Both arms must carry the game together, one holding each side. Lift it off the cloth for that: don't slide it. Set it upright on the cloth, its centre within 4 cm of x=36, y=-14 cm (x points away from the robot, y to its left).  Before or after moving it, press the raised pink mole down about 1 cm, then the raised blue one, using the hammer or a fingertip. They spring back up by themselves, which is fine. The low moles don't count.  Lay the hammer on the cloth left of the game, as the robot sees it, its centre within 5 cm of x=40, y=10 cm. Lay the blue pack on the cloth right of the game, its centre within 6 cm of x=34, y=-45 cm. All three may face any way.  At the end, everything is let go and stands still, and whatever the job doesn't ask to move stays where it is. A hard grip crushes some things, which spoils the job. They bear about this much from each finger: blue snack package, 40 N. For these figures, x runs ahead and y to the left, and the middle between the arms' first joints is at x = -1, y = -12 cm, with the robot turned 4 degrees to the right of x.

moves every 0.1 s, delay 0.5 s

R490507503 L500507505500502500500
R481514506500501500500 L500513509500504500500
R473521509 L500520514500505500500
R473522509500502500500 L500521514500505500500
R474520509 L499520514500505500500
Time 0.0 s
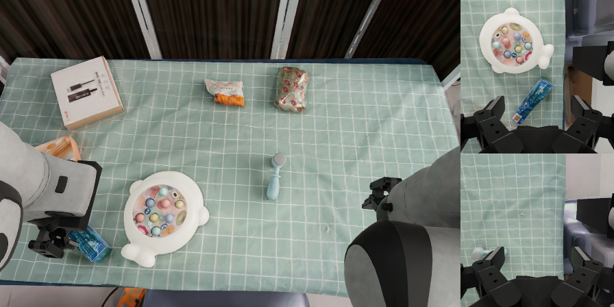C567 R560643273499600501491501400085e552560155 L435644281500600498492498400085e427559164

R474520509500502500500 L499520514500505500500
R473520509 L499520515501505500500
R474521509 L500520515501505500500
R473520509500502500500 L500520514500505500500
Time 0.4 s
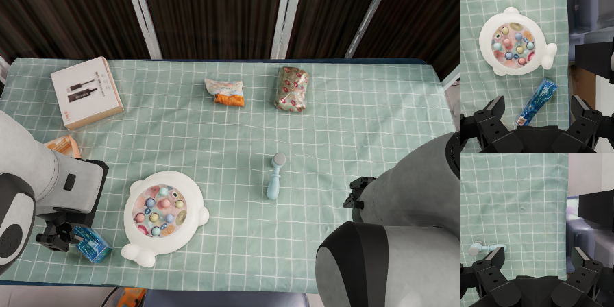C567 R552649275500600501490500400085e552558158 L435649284500600498486498401085e427557169

R474520509 L500520514500505500500
R473520509 L499520515500505500500
R473520509500502500500 L499519514500505500500
R473520510 L499520514500505500500
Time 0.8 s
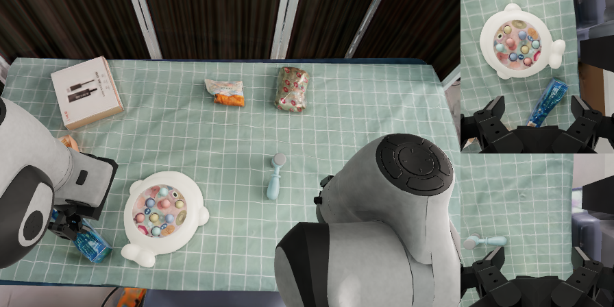C567 R541657279500600501488500401085e552556165 L435658290500600499479499402085e427554178

R473520510500502500500 L500520515500505500500
R473520510 L500520515500505500500
R473520509499501500500 L500520515500506500500
R473520509499502500500 L500519515501506500500
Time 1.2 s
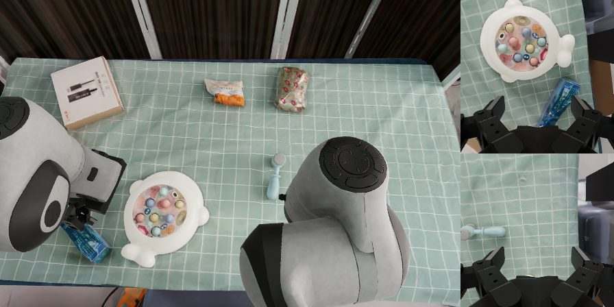C567 R530665282500600501486501401085e551553175 L435666295500600499472499404085e428552188

R474520510 L500520514500505500500
R474520510 L500520514500505499500
R474521509500502499500 L500520515500505499500
R473520509 L500520515500505499500
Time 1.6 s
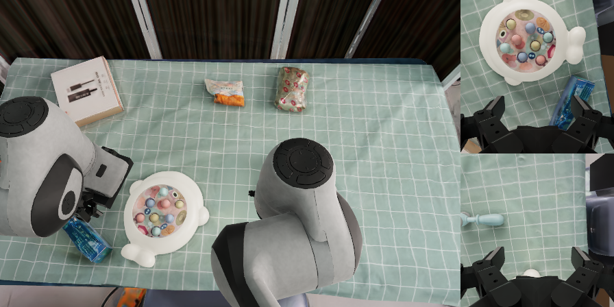C567 R519674285500600500484500401085e549552186 L434674301500600499465499406085e429552199

R474520510 L500520514500505500500
R474520510500501500500 L501520515500505500500
R475520510500502500500 L500520515501505500500
R484513506 L500512509
